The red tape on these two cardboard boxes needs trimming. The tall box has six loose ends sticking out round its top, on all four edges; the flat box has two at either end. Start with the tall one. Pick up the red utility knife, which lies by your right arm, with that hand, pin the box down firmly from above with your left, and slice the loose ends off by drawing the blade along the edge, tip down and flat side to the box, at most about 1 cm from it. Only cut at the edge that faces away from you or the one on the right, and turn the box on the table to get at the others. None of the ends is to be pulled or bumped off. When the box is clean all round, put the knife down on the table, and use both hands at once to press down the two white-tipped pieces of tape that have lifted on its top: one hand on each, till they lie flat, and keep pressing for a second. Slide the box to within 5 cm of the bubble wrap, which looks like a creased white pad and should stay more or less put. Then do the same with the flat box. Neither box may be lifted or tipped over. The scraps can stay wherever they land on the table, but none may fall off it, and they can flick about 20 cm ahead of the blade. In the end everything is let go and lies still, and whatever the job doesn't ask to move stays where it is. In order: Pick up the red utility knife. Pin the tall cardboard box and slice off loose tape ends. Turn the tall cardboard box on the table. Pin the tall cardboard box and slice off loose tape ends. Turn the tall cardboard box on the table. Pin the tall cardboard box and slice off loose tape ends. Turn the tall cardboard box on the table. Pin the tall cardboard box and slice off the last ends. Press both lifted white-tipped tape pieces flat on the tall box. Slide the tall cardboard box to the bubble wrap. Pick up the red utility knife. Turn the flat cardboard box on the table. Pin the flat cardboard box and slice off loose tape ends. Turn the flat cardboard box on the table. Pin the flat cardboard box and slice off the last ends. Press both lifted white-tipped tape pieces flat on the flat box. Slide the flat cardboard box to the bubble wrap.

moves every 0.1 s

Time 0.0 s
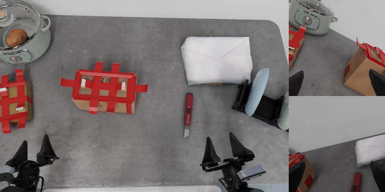C570 R568664278478503598592534520089 L424677275493519598588455515088

R499502502497499493467 L508495506496505503500
R499504504494499485467 L516490512492509507500
R498505505493498480481 L521483515493512509500
R498505505493497479500 L519482515493512510500
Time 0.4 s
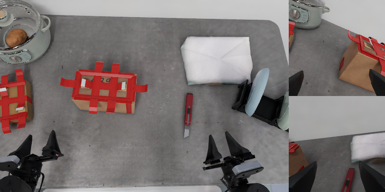C570 R567665279477513596596519520056 L430674279503530595592462509088

R499506505493496479500 L518485515492511510500
R499506505493496479500 L519487514492512510500
R498506505493495479500 L519489513491512509500
R499505506493494479500 L519490513491512509500
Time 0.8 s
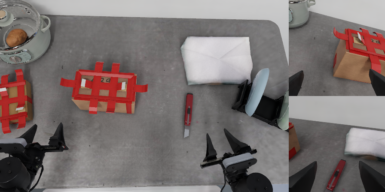C570 R566667281477528593597495525056 L436669285513542590596473499088

R499505506493493480500 L520492512491512509500
R499506506493492480500 L519493512491512509500
R498506505493491481500 L519494512491512509500
R497506505493490481500 L518495512491512508500
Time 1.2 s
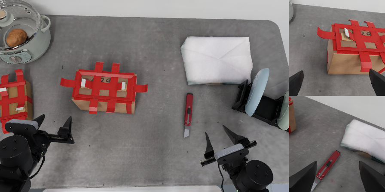C570 R566669283477542588590475536056 L443666290521554581598482487088

R497506505493490482500 L518497511492512508500
R497506506493489482500 L518498510492511508500
R498506506493489482500 L518499510492511508500
R498506506493488482500 L517499510491511508500
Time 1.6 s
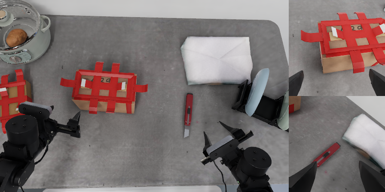C570 R566671285477555580576459550056 L450665295525565572596489476088

R498507505493487483500 L516501510491511508500
R498507505493487484500 L516502509492511507500
R497507505493486485500 L515503508492510507500
R496507506493485485500 L515503508493510507500
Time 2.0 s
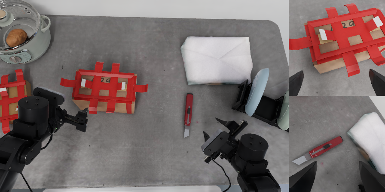C570 R565674288477567571557450565056 L455666300528574561593494465088

R496508506492484485500 L514503508493509506500
R497508505492484486500 L513504508492509506500
R497508505493484487500 L513505507493509506500
R496509505493484487500 L513506506493509506500
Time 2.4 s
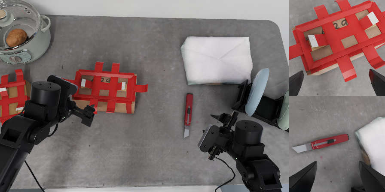C570 R564677290478577560533448579056 L460667304528581551590497455088

R496509505492483488500 L512505506493508505500
R497509504492483488500 L511505506493508505500
R497509504492482489500 L511506505494508505500
R497510504492482490500 L511506505494507505500
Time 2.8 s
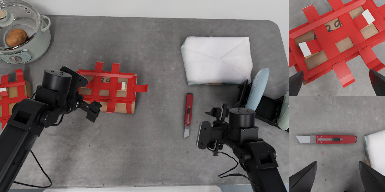C570 R563680293479586547508453588056 L464668307527586542585499448088

R497510504492481491500 L510506505494507504500
R496510503492481491500 L509506504494506504500
R495510502491480492500 L509506503494506504500
R496511502491480493500 L509506504494506504500
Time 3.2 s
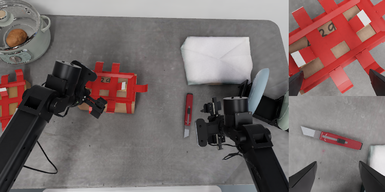C570 R562683295480592534481462591056 L467669310526590535581499442088

R497512502491480494500 L508506504495506504500
R496512502491480494500 L507506503495505504500
R495511501491480495500 L506506502496505504500
R495512500490480495500 L504506501496504503500
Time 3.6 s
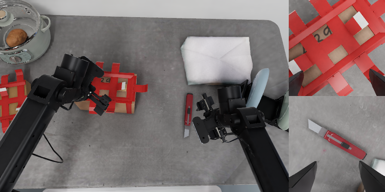C570 R561687298481596520457473586056 L470671311524592530578500437088

R496512500490479496500 L504506502496504503500
R497513500490479497500 L505505502496504503500
R497513499489479497500 L506506502496504503500
R496513499489479498500 L505506501496504503500
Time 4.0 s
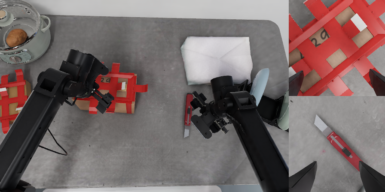C570 R559691300483598506435484574056 L472671313523594526575499434088

R497513498489479499500 L504506502495504504500
R497513497489479499500 L504506502495504504500
R496513497488479500500 L503506500496503503500
R497513496488479500500 L501505498498502501500
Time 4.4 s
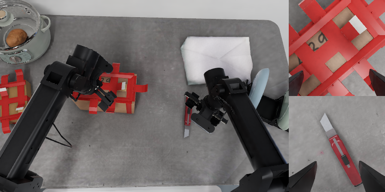C570 R558696302485599491417492556056 L473672314521595522573499431088

R498513496488480501500 L500503498
R498513495488480501500 L500503499
R498512495488481502500
R498511494489483502500 L500502499
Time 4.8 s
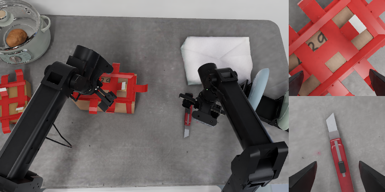C570 R557700303488597478407496535056 L473673314521595521572499431088

R498509493490486502500 L500501499
R499508493490487502500
R499508493490488502500
R499509492489488502500
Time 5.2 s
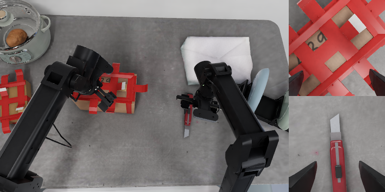C570 R556703303489595469402496520056 L473673314521595521572499431088

R499507492491491502500
R500504492493495501500
R501501492495498500500
R501501492495500500500
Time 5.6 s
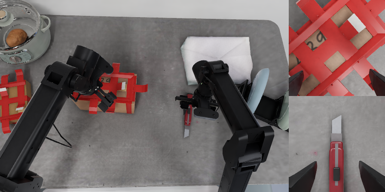C570 R556704303490593466401495514056 L473673314521596521572499431088

R501501492495500500500
R500501492495500500500
R500501494497500500500
R500501497
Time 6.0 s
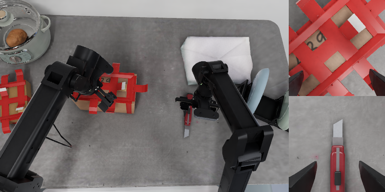C570 R556704301491592463401496514056 L473673314521595521572499431088

hold
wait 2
R498511500494501500500
R498522500489501499500
R498526499489501499500
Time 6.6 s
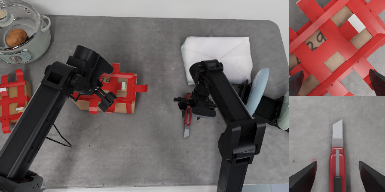C570 R556710301491589455401498515056 L473673314521595521572499431088

R499522499492501499500
R499519500496501499500
R499519500497501499500
R500512501
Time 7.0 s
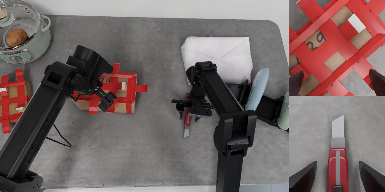C570 R556717301492586449401500516056 L473673314521595521572499431088

R500505501
R500501501500500500460
R500501501500500500460
R500500501500500500460
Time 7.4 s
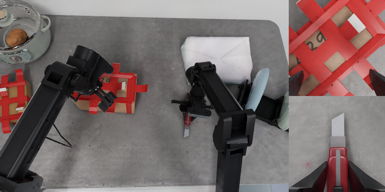C570 R556718301492585449401500516028 L473673314521595521572499431088

R499500501500500500473
R499500500500500500473
R500500500500500500473
R499482498506500501490
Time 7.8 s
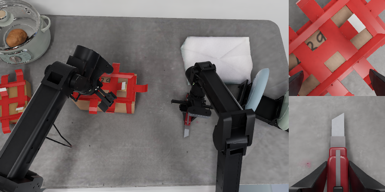C570 R556717301492586449401500516028 L473673314521595521572499431088

R499463496511500501490
R498450496515500502490
R498450496516501502490
R499472498509501501490
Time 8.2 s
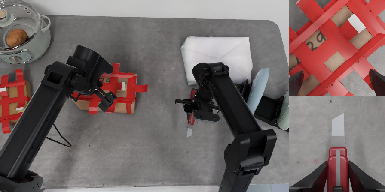C570 R555700299489593465401494515028 L473673314521595521572499431088

R500490500504500501490
hold
hold
R499499502
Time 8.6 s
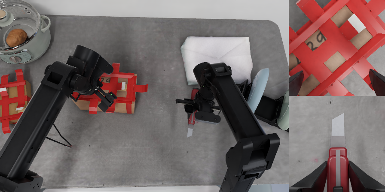C570 R555699299489593466401494515028 L473673314521595521572499431088

hold
hold
R499491502503507501490 L500500501500499501460
R498483502504515503490 L500499502499499501460
R497478502505520504490 L500499502499499501460
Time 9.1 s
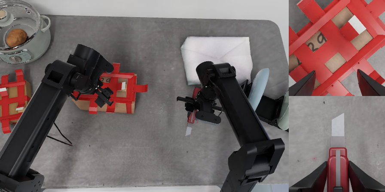C570 R554695300483594471404491525028 L473673314521596520572499431049

R497479502504521505490 L499499502500499501460
R495480503503520505490 L499499501500499500460
R494480504503520506490 L499500501500500500473
R493480505503521507490 L499500501500500500492
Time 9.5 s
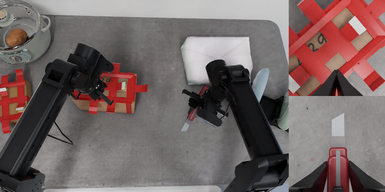C570 R553687301471594481414483547028 L473672315521596520572498431000

R492480506502521508490
R490481507501520508490
R489481508500520509490
R488480509500520510490
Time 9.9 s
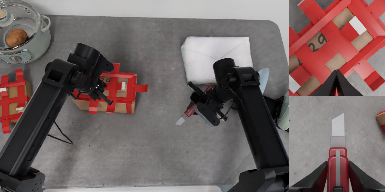C570 R550680303459591490430476567028 L473672315521596520572499431000

R488479510500520510490
R486479511499520511490
R485480512499519512490
R490487509493524509490
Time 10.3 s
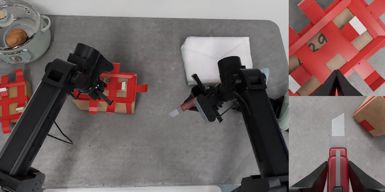C570 R545674305448585499452471583028 L473672315521596520572499431000

R496493506487528505490
R499497503479535503490
R499498502476540503490
R499498503472546503490
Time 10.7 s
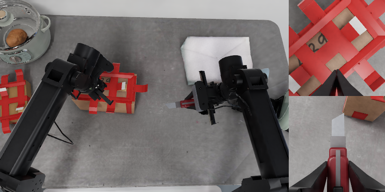C570 R546673306447585500493495600028 L473672315521596520572498431000

R499499503470550503490
R499499502468551504490
R499499503468551504490
R499499503468552503490
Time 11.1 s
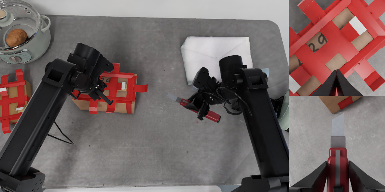C570 R546674305447585499552533579028 L473672315521596520572498431000

R498498503469552503490
R498498503469552503490
R499498504469551503490
R499498504469551503490
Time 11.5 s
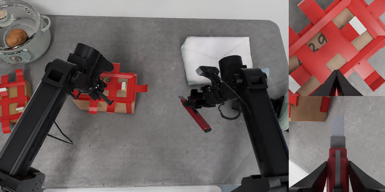C570 R546674304447585499584552513028 L473672315521596520572498431000

R499498504469551503490
R499498504471549503490
R500498504473546503490
R500499504477540502490
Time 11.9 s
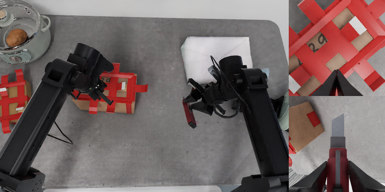C570 R545673303446584498572544446028 L473672315521596520572498431000

R501498505480535501490
R495492509487527505490
R489486512493521509490
R484483515497518512490
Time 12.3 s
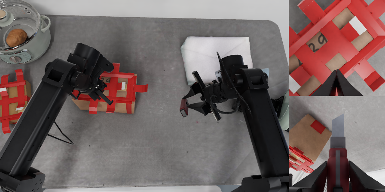C570 R542671305441581501547535419028 L473672315521596520572498431000

R482481516497517513490
R480482517496516514490
R479484517495515514490
R478484518494514514490
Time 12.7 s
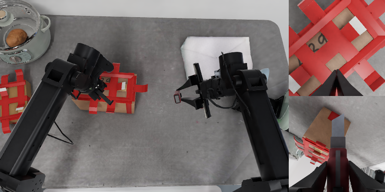C570 R535665310430571508524534409028 L473672315521596520572498431000

R477483518494514515490
R476484519494512515490
R479487518494510513490
R483489516495508511490
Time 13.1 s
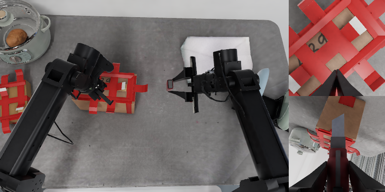C570 R527661315421560512506527404028 L473672315521596520572498431000

R486491514497506508490
R488492511498504507490
R490493510498503506490
R492493509499502505490
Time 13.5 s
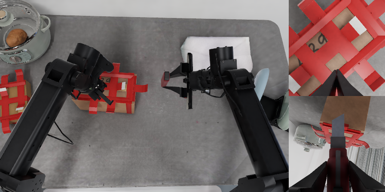C570 R523659317418555513499521402028 L473672315521596520572498431000

R492494508499502505490
R492493508500502505490
R492493508500502504490
R493495507500502504490
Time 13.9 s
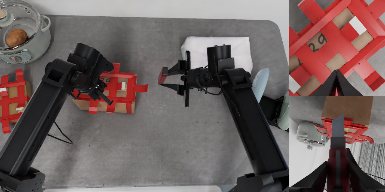C570 R520658319416552513496518402028 L473672315521596520572498431000

R495496506
R498496505
R499497504
R499497503
R499497503
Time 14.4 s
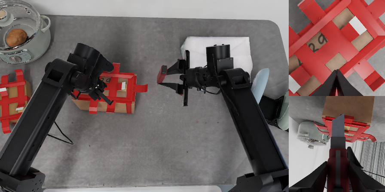C570 R520658319415551514494517402028 L473672315521596520572498431000

R499497503
R499498503
R499499502
hold
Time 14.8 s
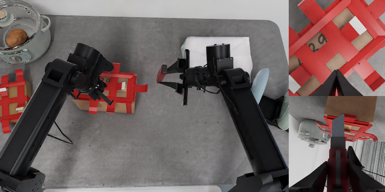C570 R519657320415550514494518402028 L473672315521596520572498431000

hold
hold
hold
L502511501
L503522503
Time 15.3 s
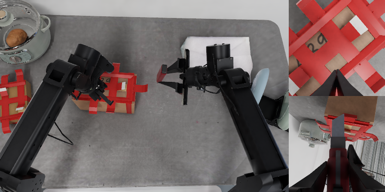C570 R519657320415550514494519402028 L473675315521596519572498431000

R488502509 L502523503
R477504518500499499490 L502516504
R481505515 L501507503
R486509511 L496512496498499503500
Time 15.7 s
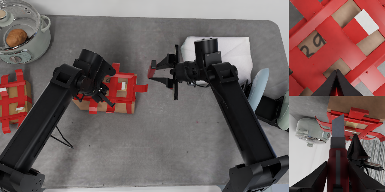C570 R512658324414550512497518402028 L474682315521596518572498431000

R485511512 L492521489494499506500
R484517512 L487529484490499509500
R483521507 L484536480487499511500
R490515505 L483536479486499511500
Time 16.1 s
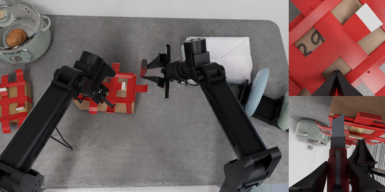C570 R506664327414550512497518402028 L473684315520596518572498431000

R492515504 L483532480487499511500
R491517503 L484531480487499511500
R493516498 L484531480487499511500
R495511493 L483531480487499511500
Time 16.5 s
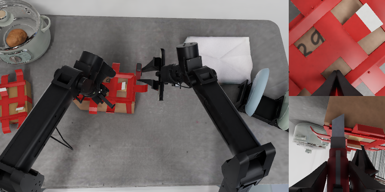C570 R502670326415551512496517402028 L473684315520596518572498431000

R498504489 L483531480488499511500
R499498486 L484531480488499511500
R499498485 L484530481488499511500
R498499482 L484530481487499511500
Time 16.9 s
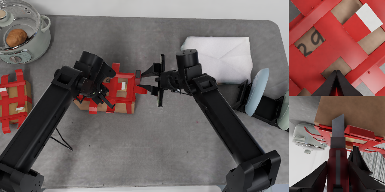C570 R503670321416551515495520402028 L473684315520596518572498431000

R497500479 L484530480487499511500
R496500478 L483530480487499511500
R500499482 L483531480488499511500
R502498484 L484531480488499510500
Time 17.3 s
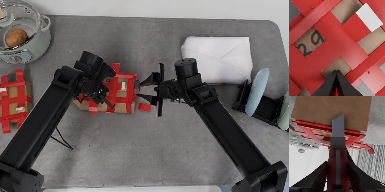C570 R502670313415551512496518402028 L473684315520596518572498431000

R513491489 L484530481488499510500
R521485493 L484530481487499511500
R518488496 L484530481487499511500
R514489499 L483531480487499511500
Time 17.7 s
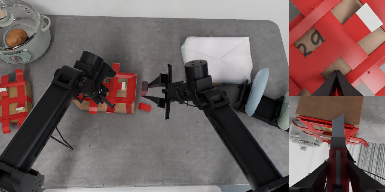C570 R507665311415551514495518402028 L473684315520596518572498431000

R512488500 L484531480488499510500
R511487499 L484530481488499510500
R510490500 L484530481487499510500
R508492500 L484530480487499511500
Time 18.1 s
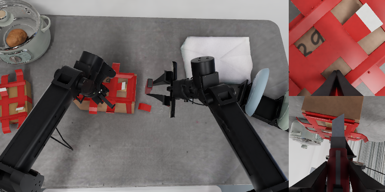C570 R510661311415551513495518402028 L473684315520596518572498431000

R507493500 L484531480487499511500
R506494500 L483531480487499511500
R506495500 L484531480487499510500
R506495500 L484531480487499510500
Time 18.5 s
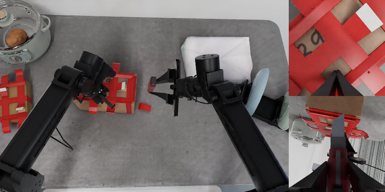C570 R512658312415551514495519402028 L473684315520596518572498431000

R505497500 L484530480488499510500
R503499499 L484530481488499510500
L484530481487499510500
L484530480487499511500
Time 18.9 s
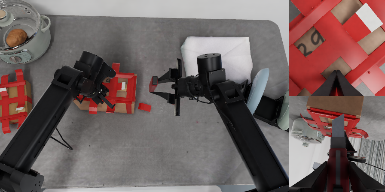C570 R513657312415551513495518402028 L473684315520596518572498431000

L484530480487499511500
L484531480487499510500
L484531480487499510500
L484530480488499510500
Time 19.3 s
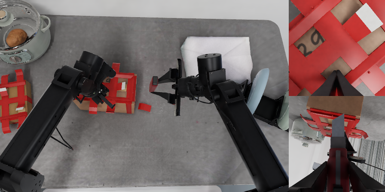C570 R513658312415551513496518402028 L473684315520596518572498431000

L484530480488499510500
L484530481487499510500
L484530481487499511500
L484531480487499511500
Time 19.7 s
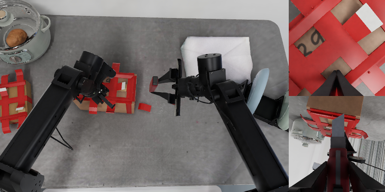C570 R513658312415551513496518402028 L473684315520596518572498431000

L484531480487499510500
L484530480487499510500
R498500500 L490518488492499506500
R495500499 L496506494497500503500
R494500499 L500501498499500501500
R494500499 L498489499
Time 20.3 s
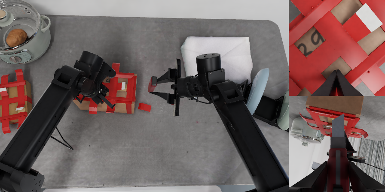C570 R512657311415551513496519402028 L473684315519597517572498431000

R494501499 L496475501
R494502500 L496471501
R494502500 L489484512502499501500
R494502500 L482498524504499501500
